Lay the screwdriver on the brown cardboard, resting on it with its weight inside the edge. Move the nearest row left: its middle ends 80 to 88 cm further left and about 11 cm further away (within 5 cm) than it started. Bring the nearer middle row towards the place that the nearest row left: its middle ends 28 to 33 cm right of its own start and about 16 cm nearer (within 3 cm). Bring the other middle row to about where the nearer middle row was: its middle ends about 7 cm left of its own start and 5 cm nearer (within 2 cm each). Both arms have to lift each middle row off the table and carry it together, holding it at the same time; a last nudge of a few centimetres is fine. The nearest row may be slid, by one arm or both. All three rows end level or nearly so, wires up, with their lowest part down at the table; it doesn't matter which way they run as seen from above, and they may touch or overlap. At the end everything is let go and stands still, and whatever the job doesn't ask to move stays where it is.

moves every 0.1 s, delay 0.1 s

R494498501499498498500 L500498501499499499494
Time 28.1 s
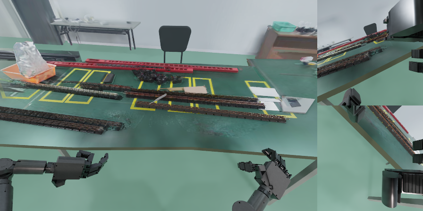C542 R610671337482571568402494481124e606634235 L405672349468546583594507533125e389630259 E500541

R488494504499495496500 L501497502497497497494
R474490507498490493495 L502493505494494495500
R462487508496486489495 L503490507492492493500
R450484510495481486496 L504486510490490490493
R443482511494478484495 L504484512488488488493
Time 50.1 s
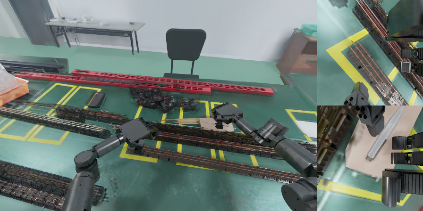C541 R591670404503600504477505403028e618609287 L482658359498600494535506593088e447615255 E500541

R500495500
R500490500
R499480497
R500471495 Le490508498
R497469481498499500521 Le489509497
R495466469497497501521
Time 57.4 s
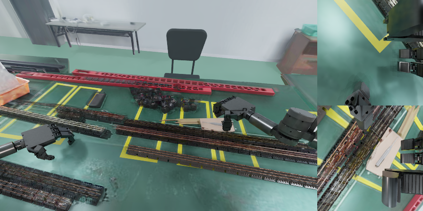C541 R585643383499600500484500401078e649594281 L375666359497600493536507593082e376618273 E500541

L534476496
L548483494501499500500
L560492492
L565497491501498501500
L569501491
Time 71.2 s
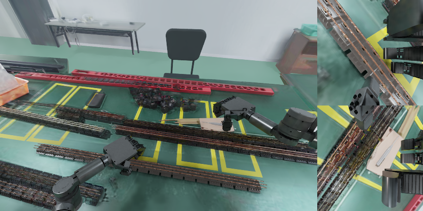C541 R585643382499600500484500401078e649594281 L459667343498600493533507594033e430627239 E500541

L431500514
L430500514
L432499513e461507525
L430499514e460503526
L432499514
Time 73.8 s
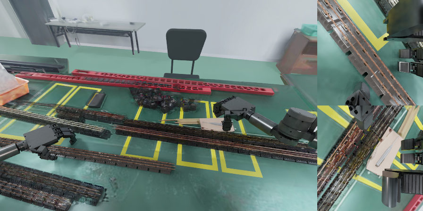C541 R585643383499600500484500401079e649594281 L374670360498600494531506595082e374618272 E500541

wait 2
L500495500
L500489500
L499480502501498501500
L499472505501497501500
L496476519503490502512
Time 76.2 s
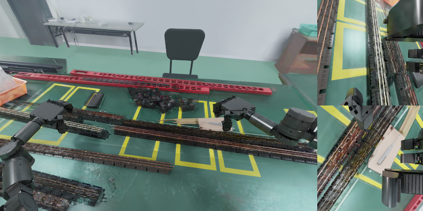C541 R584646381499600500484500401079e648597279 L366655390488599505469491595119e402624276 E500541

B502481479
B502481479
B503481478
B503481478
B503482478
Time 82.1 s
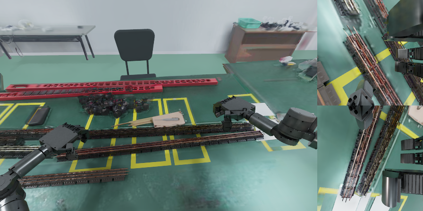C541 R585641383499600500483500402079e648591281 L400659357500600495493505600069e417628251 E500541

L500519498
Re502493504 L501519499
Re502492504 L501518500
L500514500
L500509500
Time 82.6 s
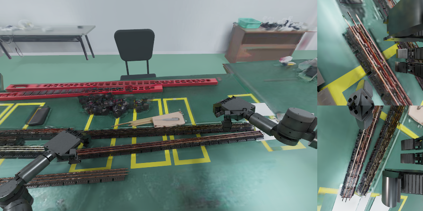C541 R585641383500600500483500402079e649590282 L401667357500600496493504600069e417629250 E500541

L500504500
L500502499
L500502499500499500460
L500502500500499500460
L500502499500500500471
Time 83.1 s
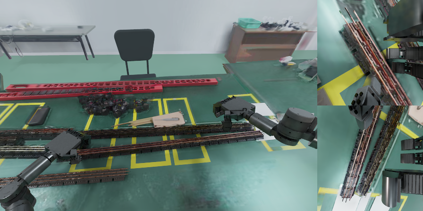C541 R585641383499600500483500402079e649590282 L401667357501600497493503600032e418628250 E500541

L500502499499500500471
L500501499499500500475
L499501499500500501475
L499501500500500501475
R494501499 L500499499
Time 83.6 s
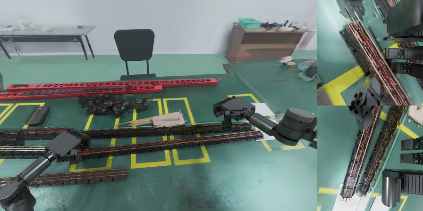C541 R585641383499600500482500402079e648590282 L401667357500600496493504600032e418629250 E500541

R489501497 L500497499
R477502493500498501500 L501491498
R466503490500497501500 L500485498
R462503489500497501500 L500484498
R460503489500497502500 L500484497
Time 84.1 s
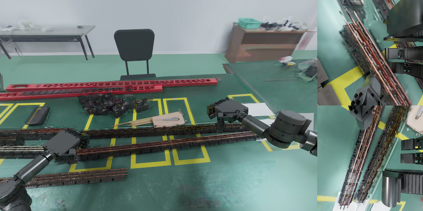C541 R570642379498600500486500401079e642595284 L401662355499600495493505600032e418629249 E500541

R459503488500497502500 L500483497
R458504488500496501500 L500482497
R459504488500496501500 L500482498
R460503489500497502500 L500483498
R461503489500497501500e472522497 L500483498
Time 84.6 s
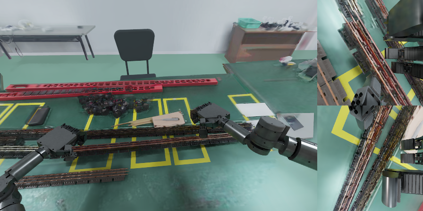C541 R550643373496600500492500400079e632601286 L401653354499600495493505600032e418629249 E500541

R462503489500497501500e471522495 L501484498
R472503491 L501489498
R484501495 L500493499
R492500498 L500497500
hold
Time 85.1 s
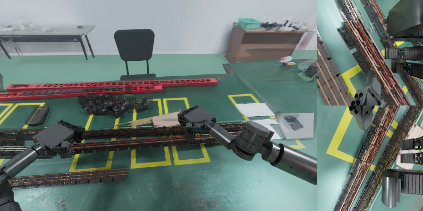C541 R538644370495600500495499400079e622608286 L401648353499600495493505600032e418629249 E500541

hold
hold
R500505499
R500510498
R500518497
R499523496e490520481
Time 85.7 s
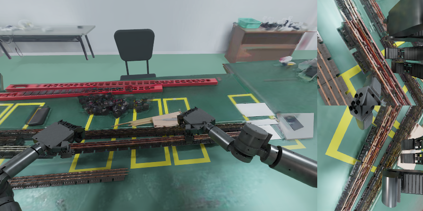C541 R538650369495600500494500400079e620611282 L401648353499600495493505600031e418629249 E500541

R499523497e488520481
R499522498
R499516498
R499510499
R500505500500501500460
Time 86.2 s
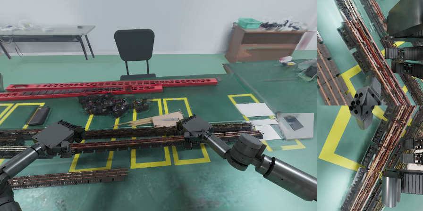C541 R537658368495600500494500400079e617616277 L401648353499600495493505600031e418629249 E500541

R500501500500501500460
R500500500500500500466
R500501500500500500465
R500501500500500500466
R500500500500500500466
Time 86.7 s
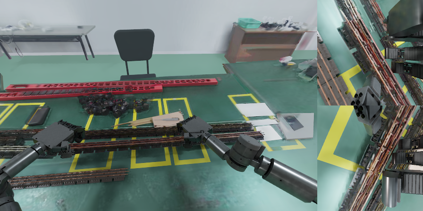C541 R537659368495600499494499400043e617616277 L401648353499600495493505600032e418628249 E500541

R500500500500500500466
R500496500
R500492500
R506488499 L506501500
R511483498500500500473 L511501500
R530490496500501500473 L528502501500501500490
R546497495500502500473 L544504501
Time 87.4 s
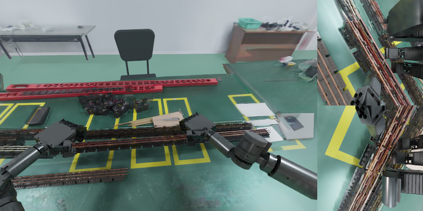C541 R543653367495600500494500400034e624614276 L407647353500600496492504600032e423627248 E500541

R555501494499502498490 L553505501500502499490
R556503493 L555506501
R559504493500502499490 L557506501500502499490
R560503493500503499490 L559506500
R560505491500502498490 L558506501499502500490
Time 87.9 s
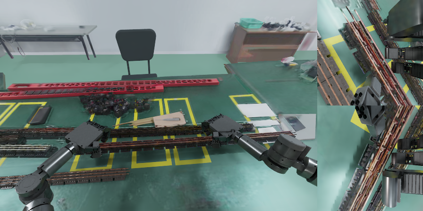C541 R577654363497600499489498401034e646606264 L440650354500600496497504600031e441618241 E500541

R560504492 L558506501
R560505492500502498490 L558505501500502500490e510491486
R559505491499502498490 L559506500e502496487
R557505491499501498490e519485475 L557505501500502500490
R556504492500502498490 L556505501
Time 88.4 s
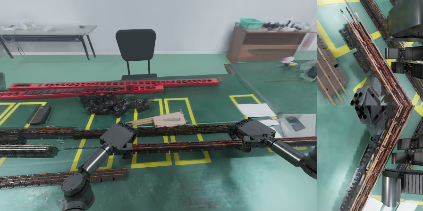C541 R606656359498600498485498401034e657601252 L469654354499600495500505600031e447613236 E500541

R541507494 L540507501500501499490e492505501
R526510494 L528508500e484513502
R512514497 L513514500
R503519499 L503519500
R500520500 L500521500
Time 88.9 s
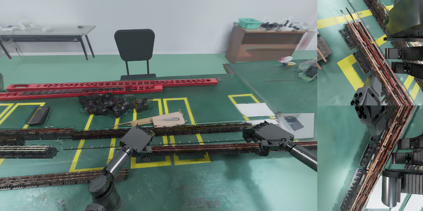C541 R619661356500600499484499401034e657602244 L482660354499600495502505600031e444615237 E500541

R499521500 L500521500e491507505
R499515500 L500514500e494504504
R499509500 L500510500
R500504500 L501505500
hold
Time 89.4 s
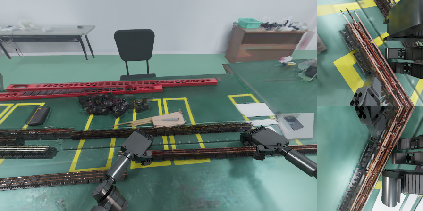C541 R619667357500600500485500401034e652609243 L482667354499600496502504600031e441617238 E500541

hold
hold
hold
R500501500500500500540 L500500500500501500540
R500501500500500500540 L500500500500501500540
R500500500500500500540 L499500500500500500540
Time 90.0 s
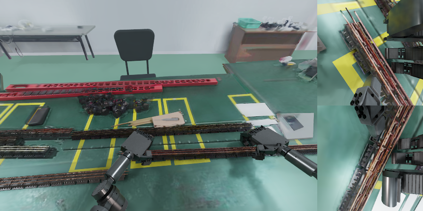C541 R619667357500600500484500401062e651609243 L482667354500600495502505600058e441617239 E500541

R500500500500500500511 L500500500500500500513
R500500500500500500506 L500500500500500500506
hold
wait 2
R500495500 L500495500
R500489500 L500489500
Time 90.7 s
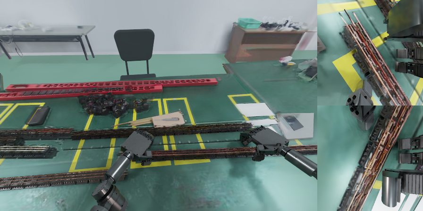C541 R619667357500600500484500401071e653607243 L482666354500600495502505600070e441617239 E500541

R499481501 L497481501
R498474502 L495475502
R489479509 L478481509501499502500
R482485517 L463488514500499503500
R473492524500499500500 L450494520500498501500
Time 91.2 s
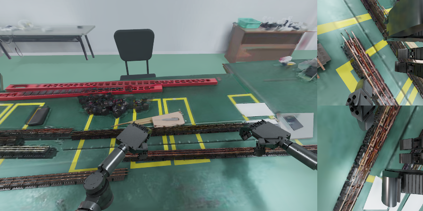C541 R612657362500600499485499401072e657600252 L471656359500600495500505600070e436620241 E500541

R467498528 L440500524500496501500
R466497531501499500500 L440500524500497500500
R465499529500498500500 L440500524501497500500
R465498529500498500505 L439500524501497501505
R465498530 L438500525500497501505e475505529
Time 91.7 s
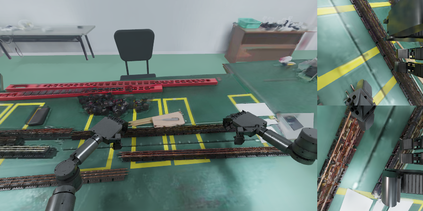C541 R596656376500600499488499401074e650599270 L442656371500600495495505600072e428623251 E500541

R465499530 L438499526500497501500e474502531
R464500530500498501500 L439499525500497500500
R465498529 L441499524501497500500
R468499526 L444500522501497500500
R476499519 L460499516
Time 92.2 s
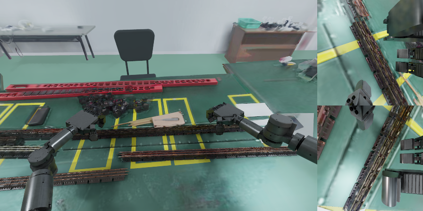C541 R578657392500600499489499401076e636599285 L410657384501600495489505599074e413624265 E500541

R484499513500499500500 L474500511
R492499506 L488499505
R497499501 L497499501
hold
hold
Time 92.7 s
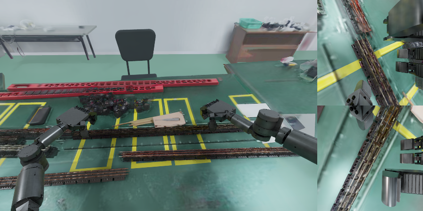C541 R574656395500600499490499400076e629599289 L402656387500600495488505599074e407623271 E500541

hold
R500501500 L501501501
R501502500 L502502503
R501508500 L502508504
R501514500500501500500 L502513505
R501519499 L502518503
R500523499 L501522501
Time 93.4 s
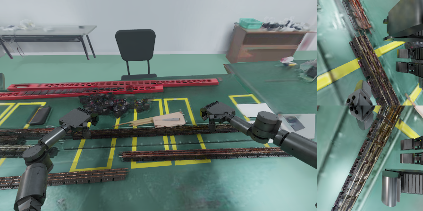C541 R575661395500600499490499401076e626603288 L404662389500600496489504599074e408622272 E500541

R499520499 L501519500
R498516499 L501515500
R499509499 L500507500
R498502500 L499502500
R500502500500500500460 L500501500499501500460
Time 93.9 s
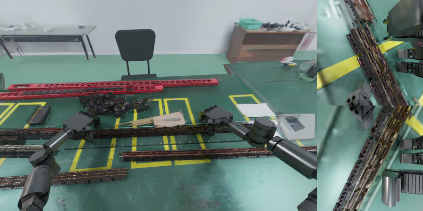C541 R574667396500600500490500401075e620608285 L404667389501600496489504599074e408622273 E500541

R500502499500500500460 L500501500499501501460
R500501499500500500469 L499500500500500501468
R500501500500500500467 L499501500500500500463
R500502499500500500471 L500501500500500500473
R500502499500500500471 L500500500500500500473
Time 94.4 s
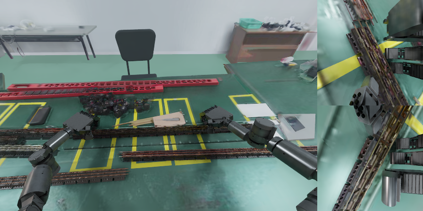C541 R574667396500600500490500401038e620608285 L405667389501600496490504599034e408622273 E500541

R501501499500500500471 L500501500500500500472
R501497497 L499496497
R500493495 L500491495
R501483492 L500484491
R502477488 L500478488
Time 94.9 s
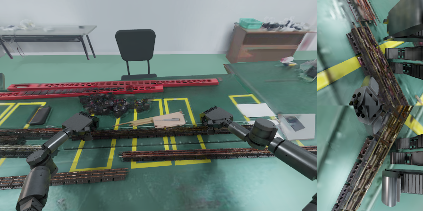C541 R574665393500600499490499400038e624607285 L404664386501600495489505599034e408623271 E500541

R500481490 L500483490
R502489494 L500490494
R501495497 L500495497
hold
hold
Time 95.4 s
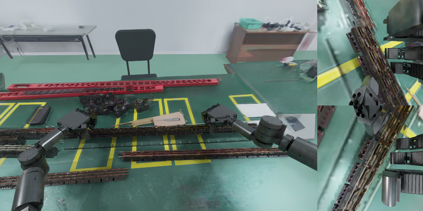C541 R574659390500600499490499401038e632603285 L405658384501600495490505599034e407625267 E500541

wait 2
R495500497 L495499497
R490499494 L490498492
R481498487 L480497484
R473498481 L473497477500499500490
R474499482 L475498478
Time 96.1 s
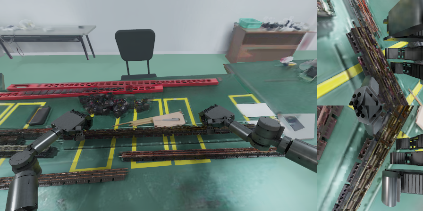C541 R565658384500600499490499401038e631604284 L396657376501600495489505599034e404627263 E500541

R478500484499499500490 L478501481
R487508491 L487508489
R495514497 L495516495
R498519499 L498520498
R499522499 L500522500
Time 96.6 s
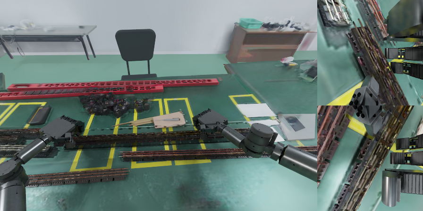C541 R560662381500600499491499400038e628608283 L390662372501600495489505599034e401628259 E500541

R499516499 L500517500
R499510499 L500511500
R500505500 L501504500
L500501500
hold
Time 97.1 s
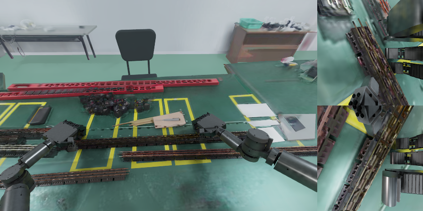C541 R560667381500600499491499400038e625611280 L391667372501600495489505599034e402628259 E500541

hold
R500501500500500500540 L499501500500499501540
R500500500500500500540 L499501500500499501540
R500500500500500500536 L499500500500500500537
R500500500500500500506 L500500500500500500508
hold
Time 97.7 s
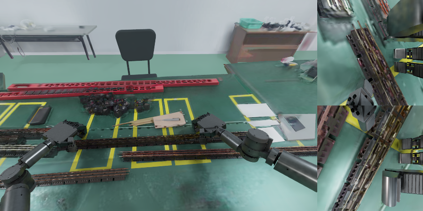C541 R561667381500600499491499400068e625611280 L390667372500600496488504599065e402628259 E500541

hold
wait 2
R500496500 L500495500
R500492500 L500491500
R500481500 L500481500
R500473499 L500473499
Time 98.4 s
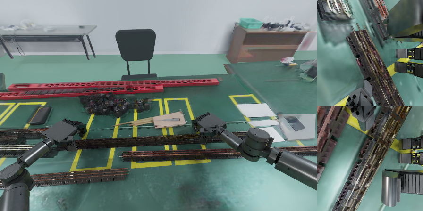C541 R560662380500600499491499400069e629607282 L391661372501600495488505599068e401629258 E500541

R502467493500500500509 L500467493500500500509
R502462487500500500509 L500463487500500500509
R501458479500500501519 L500460478500500501518
R502456472500500501516 L501458471500500501516
R502469478500500500512 L501471478500500501512
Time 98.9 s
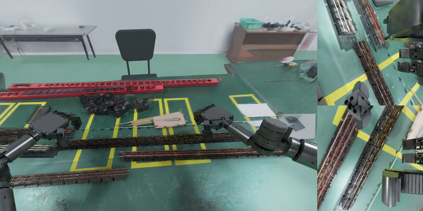C541 R561642372499600499491499400091e638599284 L391641364502600496488504599089e399630255 E500541

R503482487500500500507e508498496 L500482487500501501507
R501492494e502503496 L500493493
Le505500501
Le506500502
hold
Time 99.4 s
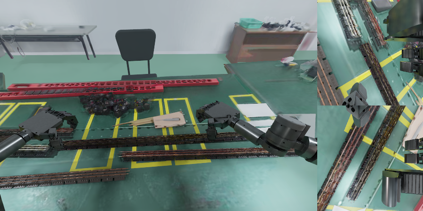C541 R561637369500600500491500400096e642597283 L391637359501600495488505599094e398630253 E500541

hold
hold
hold
hold
hold
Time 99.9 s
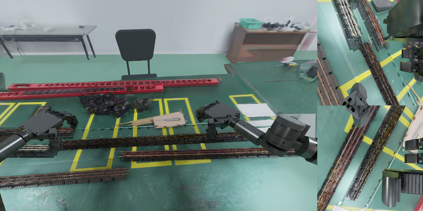C541 R561637369500600500491499400096e642597283 L391637360501600495488505599094e399630253 E500541

hold
hold
hold
hold
hold
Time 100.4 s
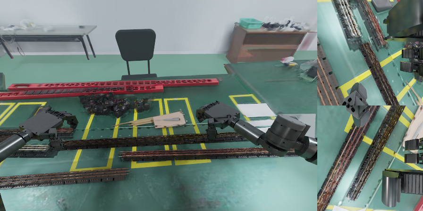C541 R561637369500600500491499400096e642597283 L391637360501600495488505599094e399630253 E500541

hold
hold
hold
hold
hold
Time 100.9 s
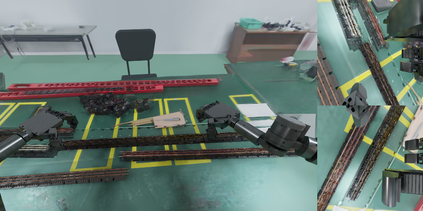C541 R561637369500600500491499400096e642597283 L391637360501600495488505599094e399630253 E500541

done
